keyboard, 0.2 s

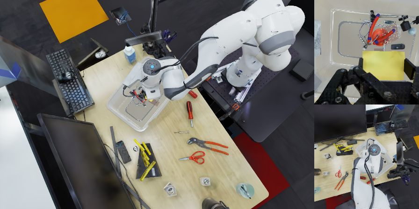R -56 1081 386, -11 99 5, 52 1 85, 74. Camera 1252, 0 96 28, 100 0 0

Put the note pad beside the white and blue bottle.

> a29 r9 s2 e1 j1 x40
